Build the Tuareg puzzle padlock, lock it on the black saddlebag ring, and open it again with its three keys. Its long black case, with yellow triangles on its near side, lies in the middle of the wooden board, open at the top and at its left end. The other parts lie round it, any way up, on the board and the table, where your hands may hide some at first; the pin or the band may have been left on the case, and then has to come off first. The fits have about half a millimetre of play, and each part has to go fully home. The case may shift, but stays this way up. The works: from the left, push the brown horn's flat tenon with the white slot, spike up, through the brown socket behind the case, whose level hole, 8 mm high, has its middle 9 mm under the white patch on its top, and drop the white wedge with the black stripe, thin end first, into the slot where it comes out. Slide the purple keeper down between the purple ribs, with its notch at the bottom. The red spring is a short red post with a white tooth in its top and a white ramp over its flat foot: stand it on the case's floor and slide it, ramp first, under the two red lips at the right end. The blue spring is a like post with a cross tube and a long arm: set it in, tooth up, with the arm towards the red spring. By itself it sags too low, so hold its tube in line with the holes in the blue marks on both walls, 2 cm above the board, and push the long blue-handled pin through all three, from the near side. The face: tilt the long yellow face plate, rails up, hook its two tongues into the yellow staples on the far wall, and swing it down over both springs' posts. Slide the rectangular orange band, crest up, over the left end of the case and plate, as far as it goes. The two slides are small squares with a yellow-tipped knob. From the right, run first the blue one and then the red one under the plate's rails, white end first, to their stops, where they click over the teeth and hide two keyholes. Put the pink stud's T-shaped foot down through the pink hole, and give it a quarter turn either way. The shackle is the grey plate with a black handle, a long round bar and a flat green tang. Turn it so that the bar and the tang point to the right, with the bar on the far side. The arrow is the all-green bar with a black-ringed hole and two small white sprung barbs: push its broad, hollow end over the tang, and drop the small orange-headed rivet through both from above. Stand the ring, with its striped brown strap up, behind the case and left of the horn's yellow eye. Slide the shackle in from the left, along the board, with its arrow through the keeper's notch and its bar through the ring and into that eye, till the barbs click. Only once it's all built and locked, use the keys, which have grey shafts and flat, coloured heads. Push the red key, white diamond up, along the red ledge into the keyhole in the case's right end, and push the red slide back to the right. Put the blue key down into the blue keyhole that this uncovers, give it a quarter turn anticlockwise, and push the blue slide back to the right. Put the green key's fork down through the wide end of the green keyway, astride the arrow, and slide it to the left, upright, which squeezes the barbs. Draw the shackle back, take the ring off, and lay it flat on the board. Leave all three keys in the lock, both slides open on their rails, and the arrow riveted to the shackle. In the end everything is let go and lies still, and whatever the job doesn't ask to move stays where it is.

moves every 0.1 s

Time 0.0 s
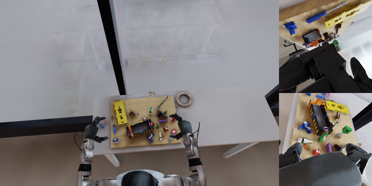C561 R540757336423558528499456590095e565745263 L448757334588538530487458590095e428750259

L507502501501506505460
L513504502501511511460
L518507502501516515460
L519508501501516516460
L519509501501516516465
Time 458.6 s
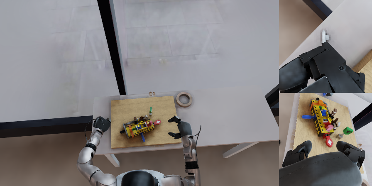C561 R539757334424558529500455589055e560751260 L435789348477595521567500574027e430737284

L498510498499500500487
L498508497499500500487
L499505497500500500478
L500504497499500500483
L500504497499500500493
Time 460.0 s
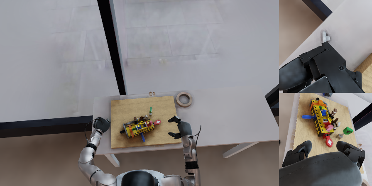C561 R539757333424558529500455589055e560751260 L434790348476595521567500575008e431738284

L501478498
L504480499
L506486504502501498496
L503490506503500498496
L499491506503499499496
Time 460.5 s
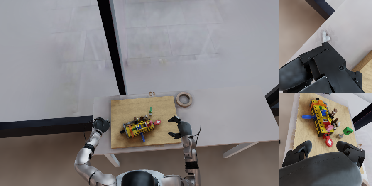C561 R539757333424558529500455589055e560751260 L434787346476595518568503573008e428735283

L500491506503499499496
L500492506503499498496
L500493505
L499496504
L499498502
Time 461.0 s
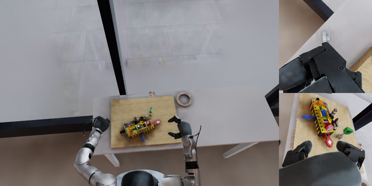C561 R539757333424558529500455589055e560751260 L434785347477595520567501574008e428735283

hold
hold
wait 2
L510484498498497493496
L519468497497494486496
L527461495496493480496
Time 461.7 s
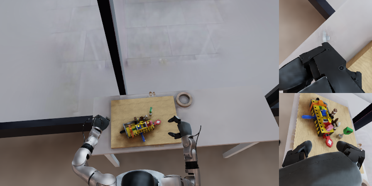C561 R539757333424558529500455589055e560751260 L437779347485597517563496577008e426732282

L530463495496493478496
L529470495495492478496
L529474495495492478496
L528479495495492478496
L526482495496492478496
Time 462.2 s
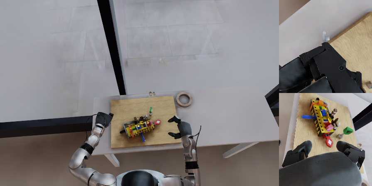C561 R539757333424558529500455589055e560751260 L449766345516598511550482585008e424729280

L525486494495491478496
L525486494495492478496
L526487494495492478496
L526488494495492479496
L526488494495492479496
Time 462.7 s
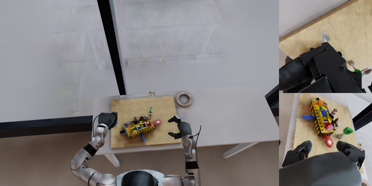C561 R539757333424558529500455589055e560751260 L460760343545589509531475592008e425732280

L524488494496491479496
L524488494496491479496
L524488494496491479496
L524488495496492479496
L524488495496492479496
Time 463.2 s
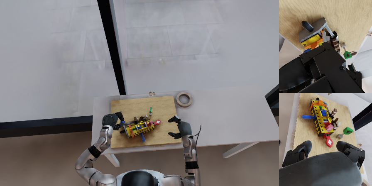C561 R539757333424558529500455589055e560751260 L472755341570570511510475596008e429738281

L524488494496492479496
L523489494496491480496
L523490494495491480496
L523491494495491480496e526524500
L523494494496491480496e528525497
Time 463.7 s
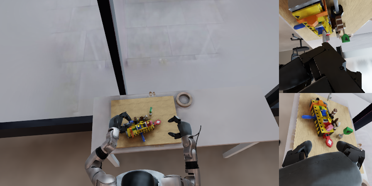C561 R539757333424558529500455589055e560751260 L484751339588545516490483598008e438747283

L521495495497491481496
L519498496497490481496
L522503494496492480496
L522510495496492483496
L521512496497493486496
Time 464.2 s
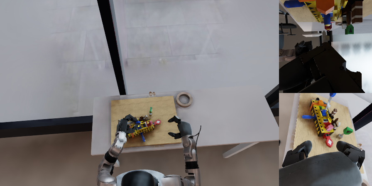C561 R539757333424558529500455589055e560751260 L493752338594519528473496596008e451756279

L519512497498495489496
L512507498500498494496
L510504502499499503496
L511503504498500509496
L511506504496500511496
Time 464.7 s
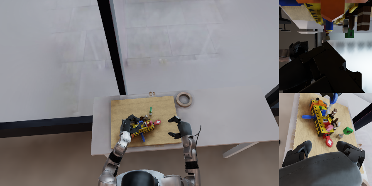C561 R539757333424558529500455589055e560751260 L497755340593519532467500594008e456757279

L510507501496500510496
L509505502496500510496
L509503503497501512496
L508503504497501513496
L507504502497501512496
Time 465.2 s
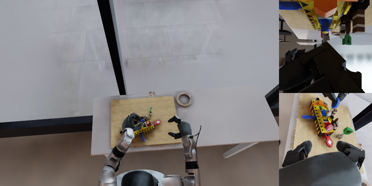C561 R539757333424558529500455589055e560751260 L499756342588535531466500594008e459753286

L506503499498501507496
L505502498500502503496
L504500497
L505499497
L506498497
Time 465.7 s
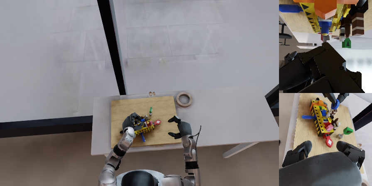C561 R539757333424558529500455589055e560751260 L499757343587539530466502594008e460752287

L506499497
L503499498
L502499499
hold
hold
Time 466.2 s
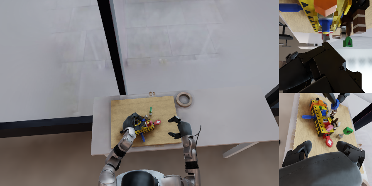C561 R539757333424558529500455589055e560751260 L500757342587539530468500595008e460752287

hold
L502503500500500503496
L503506500501500505496
L502506500501500504496
L502505501502500504496
L503506501502501505496
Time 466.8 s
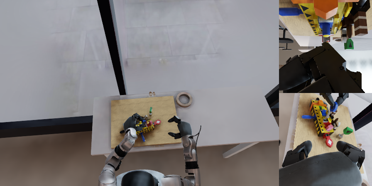C561 R539757333424558529500455589055e560751260 L501759342585543530469497595008e460752287

L502506501502500505496
L501503500501500503496
hold
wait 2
L498500502
L498500502
